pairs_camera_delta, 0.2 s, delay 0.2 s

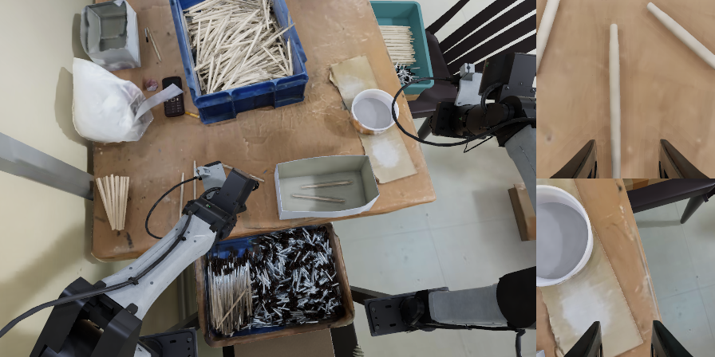R 390 -129 659, 5 -17 98, 99 11 -3, 31. L -121 47 759, -16 -17 97, 94 -33 9, 39. Camera 760, 0 -29 -96

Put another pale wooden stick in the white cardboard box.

R: position x=+0 y=+0 z=+0 rotation rx=-0.1 ry=+0.0 rz=+0.0 grip=+1 | L: position x=-7 y=+0 z=+9 rotation rx=+0.3 ry=-1.1 rz=-0.4 grip=+1
